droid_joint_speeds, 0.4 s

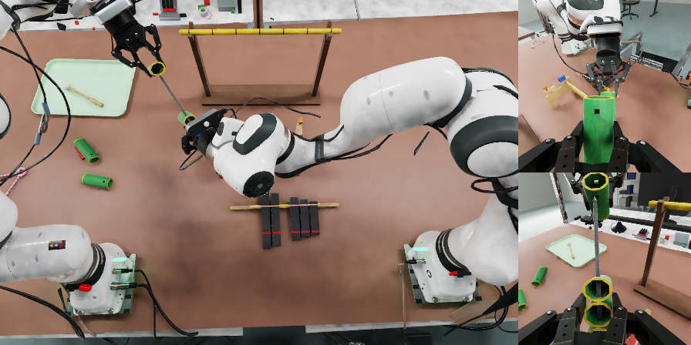R joints 34 34 41 -101 -109 139 112, 352 202 266, 70 51 -50, 58 -81 -2, 39. L joints 5 20 -15 -90 -34 75 134, 478 290 365, -60 -52 -61, -62 79 -7, 40. Camera -90 16 1039, 36 1 -93, -3 -100 -2

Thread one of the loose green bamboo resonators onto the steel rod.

[0.00, 0.00, 0.00, 0.00, 0.00, 0.00, 0.00, 1.00, -0.01, 0.00, 0.01, 0.00, 0.00, 0.00, 0.00, 1.00]
